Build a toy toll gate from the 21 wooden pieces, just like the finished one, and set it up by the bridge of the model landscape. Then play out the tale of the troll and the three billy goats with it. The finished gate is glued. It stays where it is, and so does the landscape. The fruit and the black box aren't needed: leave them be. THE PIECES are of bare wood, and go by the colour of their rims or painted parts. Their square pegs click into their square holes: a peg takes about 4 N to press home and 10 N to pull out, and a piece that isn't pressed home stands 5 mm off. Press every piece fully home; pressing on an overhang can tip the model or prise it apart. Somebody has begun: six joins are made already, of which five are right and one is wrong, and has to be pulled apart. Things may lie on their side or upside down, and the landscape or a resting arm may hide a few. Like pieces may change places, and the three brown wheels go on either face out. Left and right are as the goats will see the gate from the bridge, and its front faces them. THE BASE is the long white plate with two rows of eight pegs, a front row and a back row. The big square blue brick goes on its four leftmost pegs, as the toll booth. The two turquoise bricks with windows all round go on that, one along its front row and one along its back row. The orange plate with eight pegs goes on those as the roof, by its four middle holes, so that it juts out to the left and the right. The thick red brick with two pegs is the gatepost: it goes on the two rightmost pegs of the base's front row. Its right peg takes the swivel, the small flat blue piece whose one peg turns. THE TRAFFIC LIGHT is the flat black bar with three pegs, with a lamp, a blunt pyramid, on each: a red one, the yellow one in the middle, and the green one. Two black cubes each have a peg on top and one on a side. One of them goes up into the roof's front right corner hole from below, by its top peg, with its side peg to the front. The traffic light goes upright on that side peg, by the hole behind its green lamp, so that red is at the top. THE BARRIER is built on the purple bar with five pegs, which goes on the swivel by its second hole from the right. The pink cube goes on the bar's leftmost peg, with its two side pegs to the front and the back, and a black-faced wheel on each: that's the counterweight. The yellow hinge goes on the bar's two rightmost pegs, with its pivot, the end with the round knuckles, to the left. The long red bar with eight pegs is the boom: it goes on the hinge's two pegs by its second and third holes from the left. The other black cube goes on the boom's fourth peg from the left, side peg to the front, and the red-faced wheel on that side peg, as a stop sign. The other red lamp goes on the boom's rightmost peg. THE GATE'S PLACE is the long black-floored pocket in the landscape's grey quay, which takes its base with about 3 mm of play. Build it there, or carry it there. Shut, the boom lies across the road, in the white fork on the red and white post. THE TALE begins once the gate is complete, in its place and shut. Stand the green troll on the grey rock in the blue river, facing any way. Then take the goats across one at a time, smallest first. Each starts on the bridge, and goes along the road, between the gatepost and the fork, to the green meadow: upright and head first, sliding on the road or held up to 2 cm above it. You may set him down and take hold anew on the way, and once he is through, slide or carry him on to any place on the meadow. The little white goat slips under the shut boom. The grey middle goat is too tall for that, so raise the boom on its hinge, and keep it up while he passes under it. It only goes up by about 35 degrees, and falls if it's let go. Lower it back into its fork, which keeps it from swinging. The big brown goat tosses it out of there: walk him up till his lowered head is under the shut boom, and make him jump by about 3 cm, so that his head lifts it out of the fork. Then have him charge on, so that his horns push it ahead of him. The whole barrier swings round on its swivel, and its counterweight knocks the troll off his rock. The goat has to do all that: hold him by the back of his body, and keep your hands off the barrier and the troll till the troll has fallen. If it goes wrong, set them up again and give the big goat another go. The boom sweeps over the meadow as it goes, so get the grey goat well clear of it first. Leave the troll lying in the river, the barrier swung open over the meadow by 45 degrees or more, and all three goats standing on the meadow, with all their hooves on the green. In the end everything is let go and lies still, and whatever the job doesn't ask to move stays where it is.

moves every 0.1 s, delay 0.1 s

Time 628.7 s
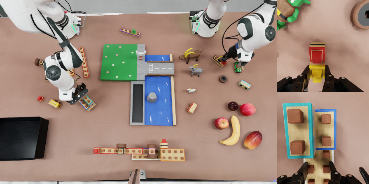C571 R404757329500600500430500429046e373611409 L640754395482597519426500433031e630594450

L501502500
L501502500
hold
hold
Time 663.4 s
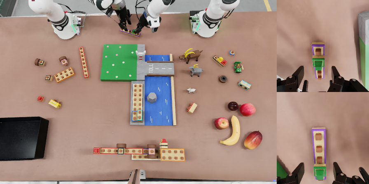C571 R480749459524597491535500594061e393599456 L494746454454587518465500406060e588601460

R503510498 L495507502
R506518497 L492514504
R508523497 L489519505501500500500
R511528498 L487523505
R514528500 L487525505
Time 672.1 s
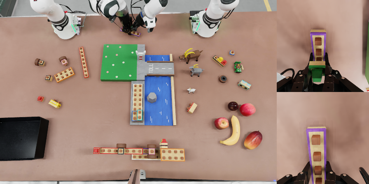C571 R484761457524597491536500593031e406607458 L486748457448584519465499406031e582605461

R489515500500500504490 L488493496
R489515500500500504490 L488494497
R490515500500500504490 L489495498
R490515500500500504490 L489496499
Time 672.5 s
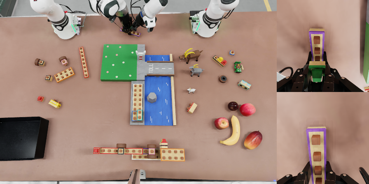C571 R484761457524597491536500593031e406607458 L485747457448584518466499406031e583604461

R490515500500500504490 L489496499
R490515500500500504490 L489496499
R490515500500500504490 L489496499
R490515500500500504490 L490496500
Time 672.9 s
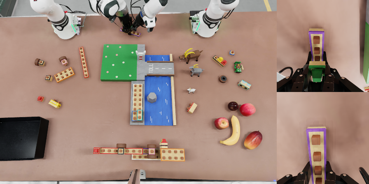C571 R484761457524597491536500593031e406607458 L485747456448584518466499406031e583604461

R490515500500500504490 L490496500
R490515500500500504490 L490496500
R490515500500500504490 L490496500
R490515500500500504490 L490496500
R490515500500500504490 L490496500
R490515500500500504490 L493491498
R490515500500500504490 L497485497
R490515500500500504490 L503475495
R490515500500500504490 L509467493
R494509500500500502490 L515459491
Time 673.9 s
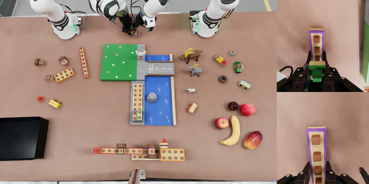C571 R484761457524597491536500593031e406607458 L485745456449584518466499406031e585603461

R499502500500500501490 L524459492
R499495500 L535465493
R499488500 L543471493
R499482500 L550474492500502498490
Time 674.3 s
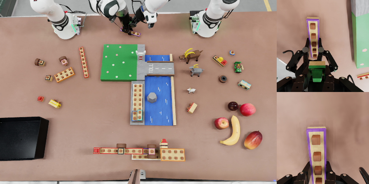C571 R484761457524597491536500593031e406606458 L485732453445582518467498406031e596598459

R499477501 L553476490500503497490
R499475503 L552479490500503497490
R496475501 L555487486501504498490
R493475498500499499490 L558494484501505498490
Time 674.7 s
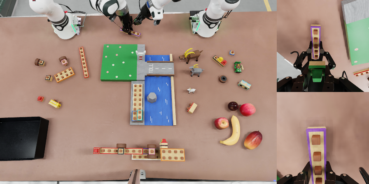C571 R484758456523597490538501593031e403605456 L494723449446583517466497406031e610594458

R491476496 L560499480501505498490
R493480498 L548502486502504498490
R489481491500502499490 L547503486502504498490
R485482484499506499490 L547504485502505498490
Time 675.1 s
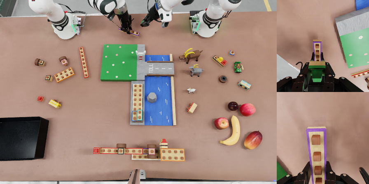C571 R482754454523597489539501592031e398602455 L506720443447583518463497407031e624593457

R481481477498509499490 L551505481501505498490
R485483482498507499490 L542504486502504498490
R482483479499509498490 L543503486502504499490
R480484476499511498490 L544503485501505499490
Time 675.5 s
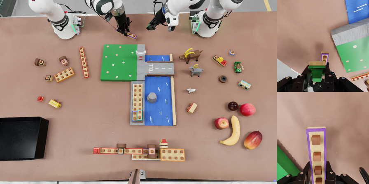C571 R477751447522596485547503588031e394600454 L516720436449584520460497408031e633593457

R476485469500514499490 L549504481501505499490
R481486477500510499490 L540504487501504499490
R482487476500511498490 L541503487502505500490
R481487476500512498490 L542503486501506500490
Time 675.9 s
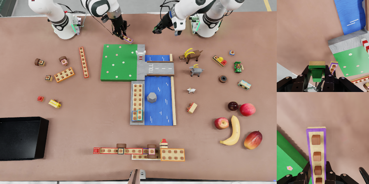C571 R471750438520596482558503581031e389598452 L526720429451584521458498409031e640594459

R478488471500514498490 L547504482501507500490e527507519
R484489478500510499490 L538503487501506500490e521506518
R484488478500511498490 L539503487501506501490
R483489477500512498490 L540503486500507501490
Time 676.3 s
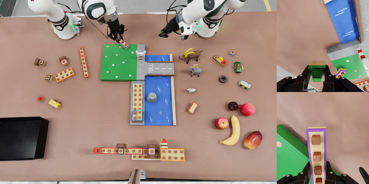C571 R465749429517596480569503572031e385597451 L536720422452585523456499410031e645595462

R481489473500514498490 L544503483500508501490
R486489479500510499490 L536503489500507501490
R485489478500511499490 L537502489501507501490
R485489477500513498490 L538502489500507501490
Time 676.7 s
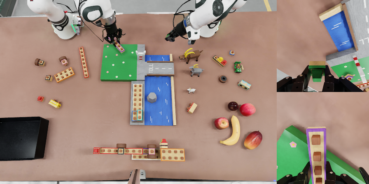C571 R460749422514596477578503562031e383597449 L545721415454585524453499412031e648596465

R482489474500515498490 L543503486501508501490
R487490481500511498490 L534501490501506502490
R486489480500511498490 L535500490501506502490
R485489479500512498490 L537500490500507502490e501502513
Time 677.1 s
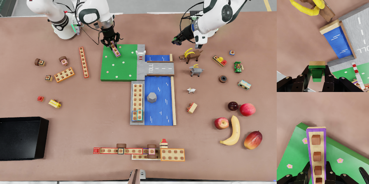C571 R455749414511596476587503550031e380596448 L556721409455586526450500414031e649597468

R483489474499514498490 L542500488500508502490e500502513
R488489481500510499490 L533499492501507502490
R487489480500511499490 L535499493501507502490
R486490479500513498490 L538499495501507501490
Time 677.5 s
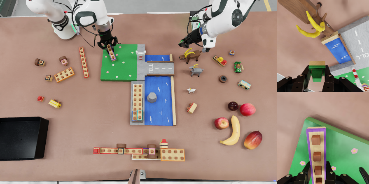C571 R450748407508596474593503538031e378596447 L566722404457586527446500416031e649597471

R484490475500515498490 L544500494501508501490
R489490482500511498490 L535500497501507502490
R488490481500512498490 L536499499501507503490
R488490479501513498490 L539500502501507502490
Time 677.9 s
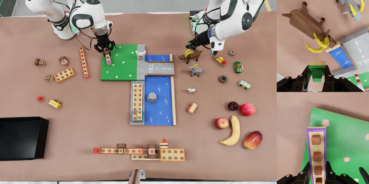C571 R444748400504596472597503524031e377596446 L577722401458586529443500418031e649597473

R485490475501515498490 L545500503500508502490
R490490481501511498490 L535499504500506502490
R491489479500512498490 L535498507500506503490
R491489478500514498490 L538497510500507503490
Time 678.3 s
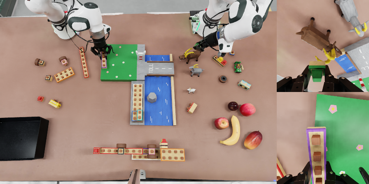C571 R439748393501596472599502511031e375596445 L589722399460587530441501420031e649598475

R489489473500516498490 L544498512501508503490
R493490479501512498490 L533497511501507503490
R493490477501513498490 L534498512500506504490
R491491475501514499490 L536499513500507503490
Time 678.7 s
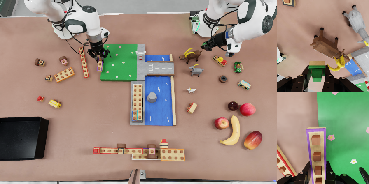C571 R434747387497596472600502497031e374596444 L601722400462587532438502422031e650599478

R489491471500516499490 L543500514500507503490
R494492477500511499490 L532499512500506503490
R493493476500512499490 L533501511500506504490
R492494474501514499490 L535504511500507504490
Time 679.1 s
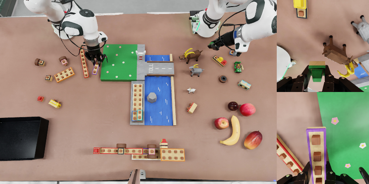C571 R429746380494596473598502482031e373596443 L612723402463587533435502424031e649599481

R489494469501516499490 L541507512501508503490
R494495474500512499490 L532506510501506503490
R493497472500512499490 L530515507501506503490
R491499470500514499490 L529525504502507502490
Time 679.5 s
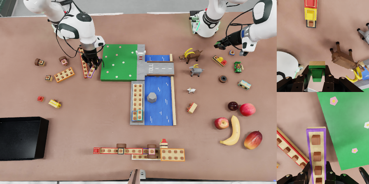C571 R424745373491596474595501468031e373596442 L622724403463587533433500425031e650600482

R488500467501516499490 L532533502502508501490
R485500460501518500490 L529544500503508500490
R483500456501519500490 L523551500503508500490
R486500459500516500490 L516548501504508500490
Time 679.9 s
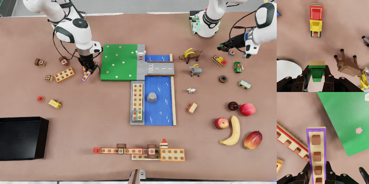C571 R418744365487596477588500452031e374596440 L630731403463587533431498427031e648598475

R485501458500515500490 L508545502504507500490
R484502457501516500490 L503541501503505501490
R485502459501515500490 L501537501502504501490
R484505456501515500490 L501526502502503501490
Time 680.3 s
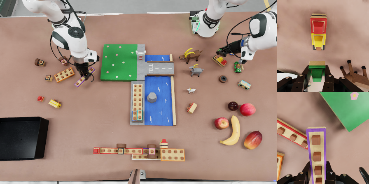C571 R410744355483596479576499435031e378598437 L632743403465587536428500431031e644595459

R484507455501514500490 L502517502502502501490
R485509456501513500490 L501509501
R486517459501513500490 L500505500500501503490
R490523464501512500490 L498504500499501504490
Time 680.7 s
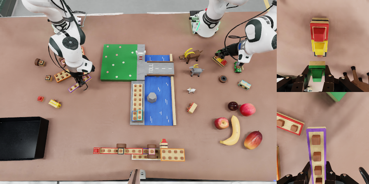C571 R403745344480597483563499423031e383601432 L633748403468587538427503432031e639595450

R495525470501509500490 L497504501500501504490
R502527478501506500490 L498504502500501503490
R508527485501503499490 L500504502
R512524489 L501502501
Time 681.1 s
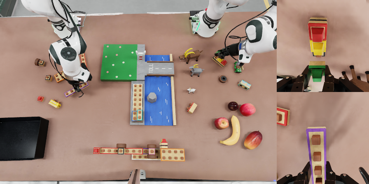C571 R398751338476596486553501415031e389605427 L633748403465586538427500432031e639595449

R513521491500501498490
R513517491
R513515491499500497490
R513514491499499496490
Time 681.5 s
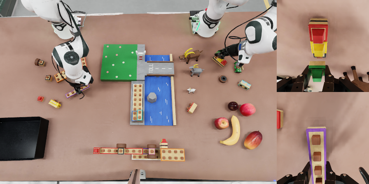C571 R397756337475596487551502414031e393608424 L633749403466586539426501432031e638595447

R513515491499499496490
R513515492500499497490
R512514492500499497490
R513511492500499497490
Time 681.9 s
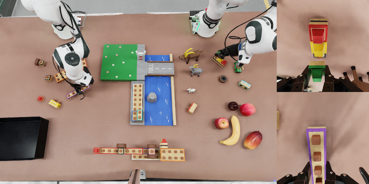C571 R397759337475596487551502414031e394610422 L633749403466586538426501432031e638595447

R513509492499499497490
R513507492499498496490
R513506492499498496490
R513506493500499496490
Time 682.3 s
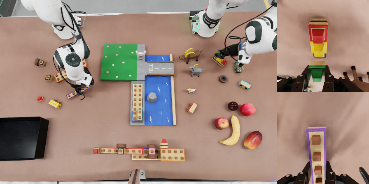C571 R398760337475596487551502414031e395611422 L633749403466586538426501432031e638595447

R510505494500498497490
R506504495
R502502497
hold
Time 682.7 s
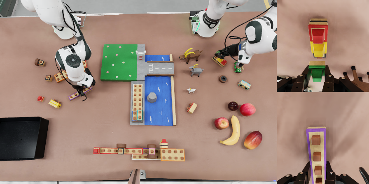C571 R401761335478597487551500414031e396612421 L633749403466586538426501432031e638595447

hold
hold
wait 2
L498502500500500502490
L499505499
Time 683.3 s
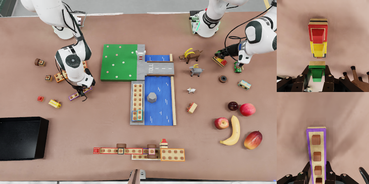C571 R401761335478597486552500415031e396612420 L633749403465586538426501432031e638595447

L500508500
L503512501
L505514502
L508517502503502498490
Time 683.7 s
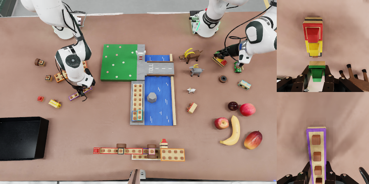C571 R401761335478597486552500415031e396612420 L631749402461585536428496431031e638595447

L510518501503503497490
L511516500502503496490
L512513499502503495490
L511510498502503495490
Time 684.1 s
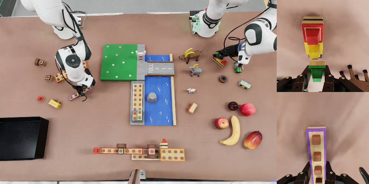C571 R401761335478597486552500415031e396612420 L631751403459584537428495431031e635595443

L509509497501502495490
L508508497501502496490
L508508498501502496490
L507507499502502496490
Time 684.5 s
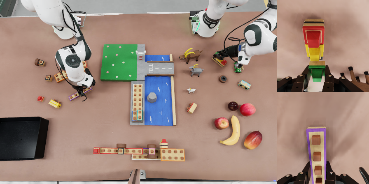C571 R401761335478597486552500415031e396612420 L632752402461584537427496431031e633595440

L507506500502502497490
L505504500
L503502501
hold
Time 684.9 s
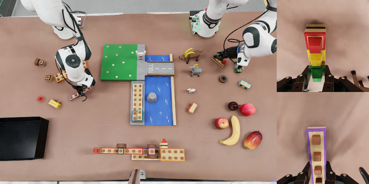C571 R401761335478597486552500415031e396612420 L633754402464585539426500433031e631596437

L499499501
L498498500
L498498500
L497498500
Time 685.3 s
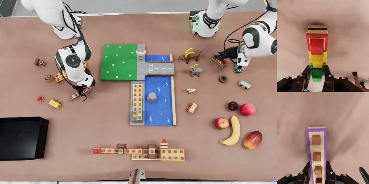C571 R401761335478597486552500415031e396612420 L634754402465585540426500433031e630596436

L497498500
L497498500
L497498500
L497498500
L497499500
L497500500
L498500500
hold
L499501501
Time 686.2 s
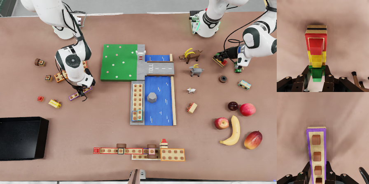C571 R401761335478597486552500415031e396612420 L634754402464585539426500433031e630596436

hold
L499502501
L500502501
L500502502
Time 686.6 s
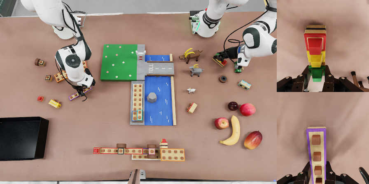C571 R401761335478597486552500415031e396612420 L633754401463585538426499432031e630596436

L501502502
L501503502
L501503502
L501503502
L502503501
